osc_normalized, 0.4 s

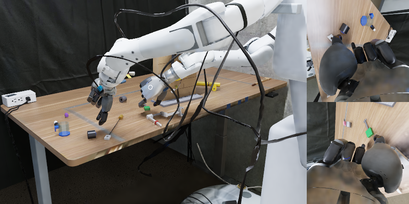R 456 255 43, 71 -45 -54, -53 -85 0, 41, tips -84 -138 224, -80 -188 225, -38 -138 130, -17 -140 127, 0 -149 119. L 396 558 67, 21 44 -87, 91 -40 2, 41, tips -58 145 220, -59 196 221, -22 149 125, -2 151 121, 15 158 110. Camera -520 1135 496, 69 -64 -32, -68 -73 0

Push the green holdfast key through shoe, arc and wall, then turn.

[-0.001, 0.001, 0.001, 0.000, 0.000, 0.000, 0.08, 0.000, 0.000, 0.000, 0.000, 0.000, 0.000, 0.000, 0.000, 0.000, 0.000, 0.000, 0.000, 0.000, 0.000, 0.000, -0.020, 0.030, -0.011, 0.016, 0.008, -0.023, 0.07, 0.000, 0.000, 0.000, 0.000, 0.000, 0.000, 0.000, 0.000, 0.000, 0.000, 0.000, 0.000, 0.000, 0.000, 0.000]
